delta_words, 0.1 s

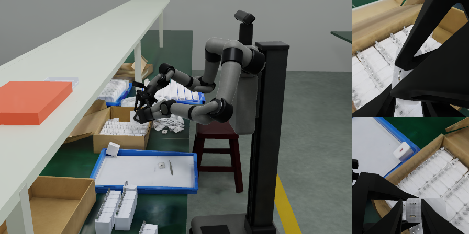R -184 642 1856, -52 67 -53, -72 0 70, 22. L -185 682 1855, -65 43 62, 69 1 72, 28. Camera 835, 0 34 94, 100 0 0

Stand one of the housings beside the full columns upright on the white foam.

R right 5 up 17 away 20 cw 2 open 1 L down 1 near 2 tipaway 0 close 28
